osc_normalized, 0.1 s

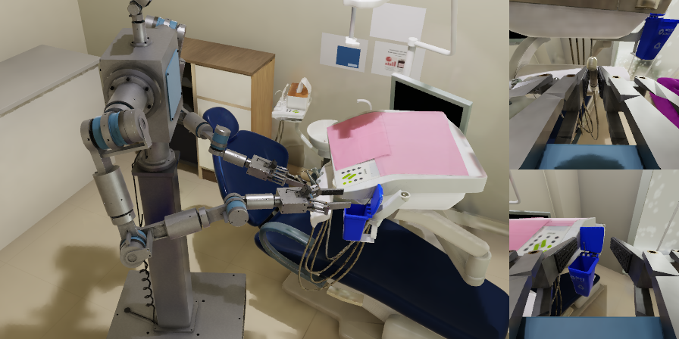R 635 -210 1180, 97 22 -10, 22 -97 -1, 59. L 522 91 1015, 94 -19 -28, -19 -98 1, 13. Base. Camera 402 -1509 2172, -3 82 -56, 100 4 0

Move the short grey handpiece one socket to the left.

[0.000, 0.000, 0.000, 0.000, 0.000, 0.000, -0.29, 0.028, -0.003, -0.056, -0.001, 0.012, 0.007, 1.00, 0.000, 0.000, 0.000]
